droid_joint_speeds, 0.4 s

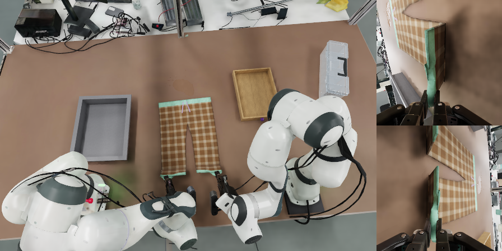R joints 55 33 59 -144 -85 94 82, 14 -114 72, 80 21 -56, 57 1 82, 12. L joints 33 -30 -146 -131 27 115 -49, 12 136 74, 78 25 -57, -59 0 -81, 12. Camera -183 30 1201, 38 -2 -92, -8 -100 -1

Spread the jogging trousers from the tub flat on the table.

[0.09, 0.10, -0.06, 0.05, -0.02, -0.05, 0.05, 1.00, -0.10, -0.10, 0.06, 0.03, -0.11, 0.04, 0.03, 1.00]
